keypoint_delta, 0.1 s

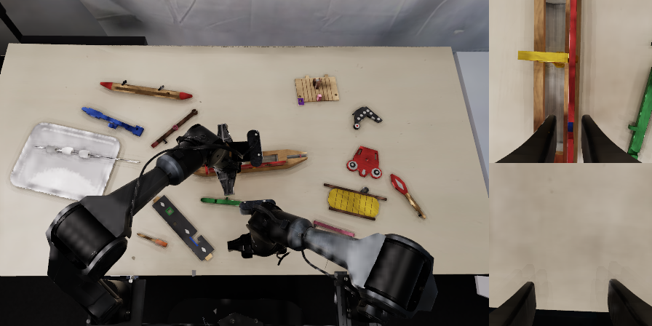R 60 890 101, 4 99 -13, 99 -2 11, 53. L -10 825 300, 24 95 19, 11 17 -98, 16. Camera 933, 2 94 34, 100 -2 0

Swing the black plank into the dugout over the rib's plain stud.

R472489478477494494487507505 L500500500501501496500499504
